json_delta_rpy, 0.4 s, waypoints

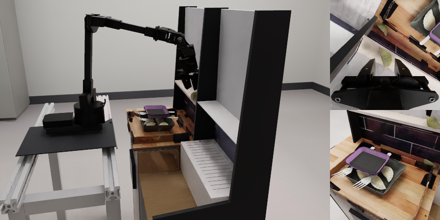R 350 -83 182, 27 3 -96, -51 85 -12, 33. Camera 45 -1062 451, 20 92 -33, 98 -21 0

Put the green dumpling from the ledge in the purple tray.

{"arm": {"position": {"x": 6.6, "y": 1.4, "z": -27.6}, "rotation": {"roll": 0.0, "pitch": 0.7, "yaw": 0.6}, "grip": 0.61}}
